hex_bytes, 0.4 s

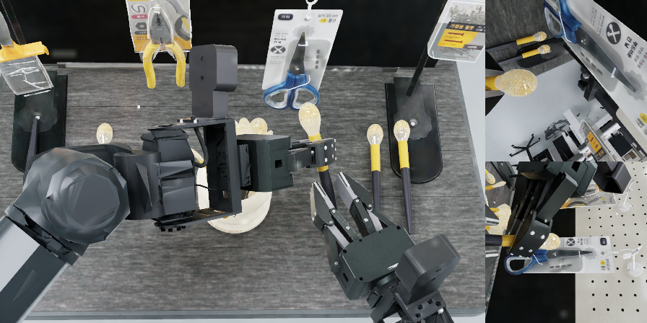R 124 683 322, -43 5 90, 90 5 43, 25. L 107 659 364, 79 46 41, 61 -67 -42, 13. Camera 875, 2 88 47, 100 -3 0

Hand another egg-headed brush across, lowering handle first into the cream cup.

83B84A70E7AA78D824C088187FD7CC83A821834FFF
